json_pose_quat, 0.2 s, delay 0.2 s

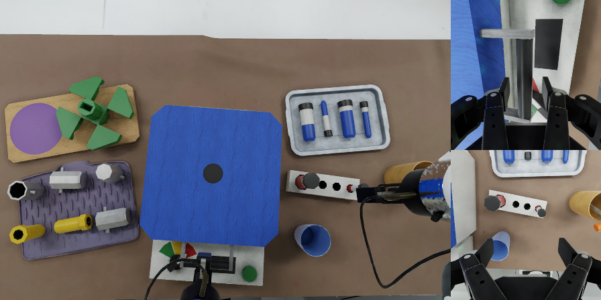R 450 -318 270, 0 0 -100, 6 -100 0, 88. L 288 42 181, 29 -1 -96, -96 6 -29, 42. Camera 444 9 851, 16 -2 -99, 0 -100 2
{"right": {"position": [0.450, -0.318, 0.270], "rotation": [0.001, 1.000, 0.031, 0.001], "gripper": 0.088}, "left": {"position": [0.288, 0.042, 0.181], "rotation": [0.102, -0.676, 0.722, -0.103], "gripper": 0.042}}

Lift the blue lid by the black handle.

{"right": {"position": [0.449, -0.318, 0.270], "rotation": [0.001, 1.000, 0.032, 0.000]}, "left": {"position": [0.293, 0.038, 0.170], "rotation": [0.106, -0.675, 0.722, -0.110]}}
